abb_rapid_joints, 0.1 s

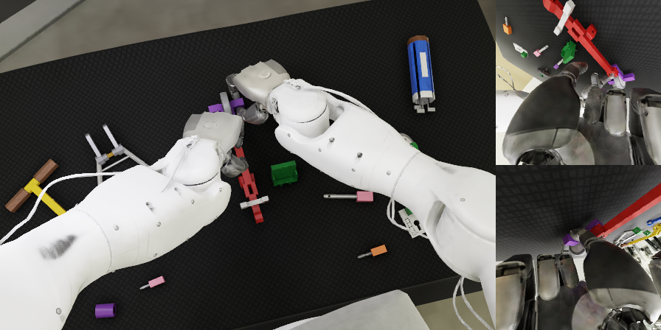R joints 67 -14 5 49 -101 3 -16, 604 -7 27, 10 28 -95, -99 4 -10, 13, tips -39 -86 193, -38 -106 193, -20 -77 100, 0 -78 94, 18 -84 82. L joints 111 -18 -50 92 -48 -16 -23, 482 17 101, -7 -22 -97, 100 -3 -7, 18, tips -41 83 192, -40 108 192, -22 77 101, -3 78 96, 16 84 85. Camera 239 62 940, 25 -6 -97, -24 -97 0
T_ROB_R: MoveAbsJ [66.6,-14.2,5.4,49.4,-101.4,2.9,-15.9], vmax, fine, tool0;
T_ROB_R: g_MoveTo 12.6;
T_ROB_R: Set_thumb [-39.0,-86.4,192.5];
T_ROB_R: Set_index [-37.9,-106.5,193.5];
T_ROB_R: Set_middle [-20.2,-77.0,100.2];
T_ROB_R: Set_ring [-0.5,-78.4,94.3];
T_ROB_R: Set_little [17.7,-84.3,82.0];
T_ROB_L: MoveAbsJ [111.0,-18.3,-49.8,92.0,-47.9,-16.0,-22.8], vmax, fine, tool0;
T_ROB_L: g_MoveTo 17.6;
T_ROB_L: Set_thumb [-41.4,82.7,191.8];
T_ROB_L: Set_index [-40.4,108.3,191.7];
T_ROB_L: Set_middle [-22.1,76.9,101.4];
T_ROB_L: Set_ring [-3.5,78.4,96.1];
T_ROB_L: Set_little [16.0,83.7,84.9];

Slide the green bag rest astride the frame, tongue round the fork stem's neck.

T_ROB_R: g_MoveTo 0.0;
T_ROB_R: Set_thumb [-39.0,-86.3,192.6];
T_ROB_L: MoveAbsJ [105.2,-10.4,-45.9,85.5,-37.4,-13.1,-27.0], vmax, fine, tool0;
T_ROB_L: g_MoveTo 19.3;
T_ROB_L: Set_thumb [-41.4,82.7,191.7];
T_ROB_L: Set_index [-40.4,108.2,191.7];
T_ROB_L: Set_ring [-3.5,78.4,96.0];
